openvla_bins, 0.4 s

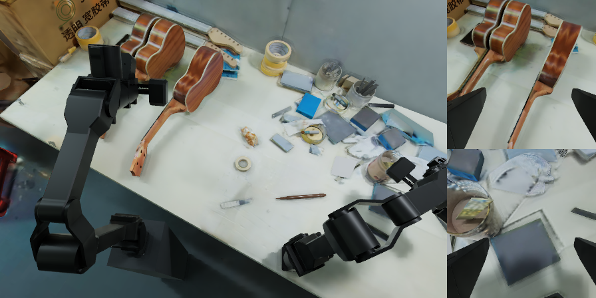R 542 113 737, 42 12 90, 62 68 -38, 86. L -224 -167 698, 4 -38 92, 100 9 -1, 86. Camera 828, 2 -47 -88

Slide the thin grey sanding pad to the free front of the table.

136 154 126 127 131 142 255 128 128 128 128 128 128 255
